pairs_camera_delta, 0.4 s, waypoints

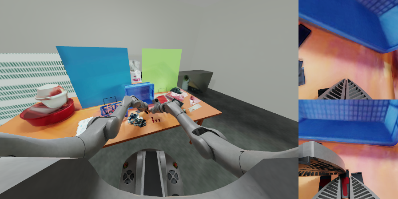R 7 117 926, -41 19 89, 86 -26 45, 12. L -22 110 957, 31 29 91, 72 -69 -2, 0. Base. Camera 588, 1 -87 -50

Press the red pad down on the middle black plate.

R: position x=+1 y=+4 z=+2 rotation rx=-0.1 ry=-0.1 rz=+0.1 grip=-12 | L: position x=-1 y=+3 z=+0 rotation rx=-0.2 ry=-0.2 rz=+0.2 | base forward=-1 left=+0 turn_left=+0.0
